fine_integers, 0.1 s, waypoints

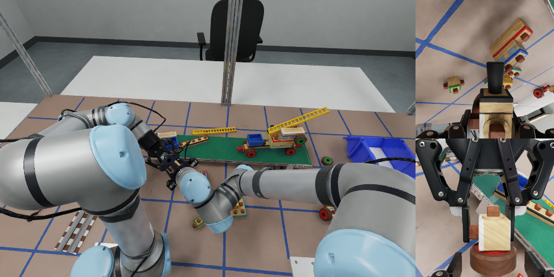R 369 191 172, 64 29 -71, 68 -65 34, 68. L 387 219 175, -37 -70 -61, 70 -64 31, 43. Camera -110 57 897, 67 3 -74, 6 -100 1
36903,19060,17190,25676,12977,11800,6804,38740,21861,17512,22437,8000,-8668,4332

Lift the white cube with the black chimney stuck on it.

35284,18279,19019,25709,12995,11866,6755,38741,21860,17502,22398,8055,-8646,322
